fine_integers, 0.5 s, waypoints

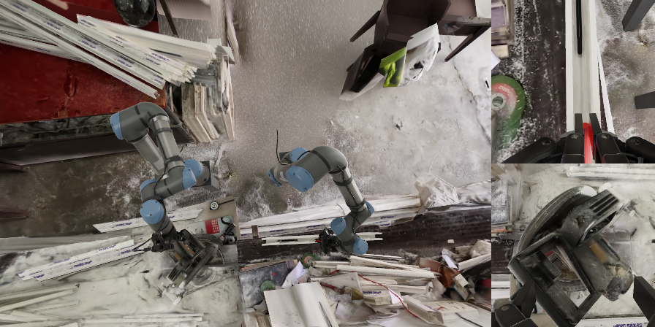R 376 -364 443, 51 1 -86, 2 -100 0, 88. L 480 361 108, -4 -42 -91, -100 7 1, 8. Camera 262 -31 1638, -18 2 -98, 11 99 0
37635,-36375,44297,-30231,-339,-8219,8758,48001,36081,10823,19030,-20415,4130,765

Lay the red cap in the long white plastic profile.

37635,-36375,44300,-30231,-339,-8220,8760,48020,36057,7827,19024,-20401,4115,243
